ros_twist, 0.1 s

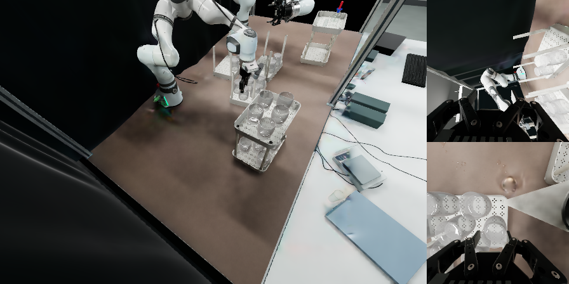R 448 -269 110, -1 0 -100, 15 -99 0, 68. L 348 233 369, -64 -76 3, 18 -19 -97, 88. Camera 854 -1148 861, -37 44 -82, 83 56 -7

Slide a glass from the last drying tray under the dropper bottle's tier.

right_twist: {linear: {x: -0.004, y: 0.000, z: 0.010}, angular: {x: 0.00, y: 0.00, z: 0.00}}
right_gripper: {position: 0.028}
left_twist: {linear: {x: 0.000, y: 0.000, z: 0.000}, angular: {x: 0.00, y: 0.00, z: 0.00}}
left_gripper: {position: 0.088}
